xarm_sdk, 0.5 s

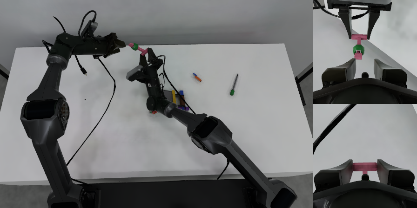R 567 91 170, 98 18 10, -5 67 -74, 43. L 555 191 239, 43 -66 -62, -8 66 -75, 32. Camera 20 38 954, 38 2 -93, -1 -100 -2
right.set_servo_cartesian([567.0, 91.2, 169.7, -82.3, 41.4, -74.4])
right.set_gripper_position(364)
left.set_servo_cartesian([554.5, 191.4, 239.0, -129.7, 13.0, -157.5])
left.set_gripper_position(275)

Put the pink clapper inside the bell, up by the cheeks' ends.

right.set_servo_cartesian([558.6, 104.1, 161.7, -84.7, 41.8, -76.5])
right.set_gripper_position(0)
left.set_servo_cartesian([554.5, 191.4, 238.8, -129.7, 12.9, -157.6])
left.set_gripper_position(274)
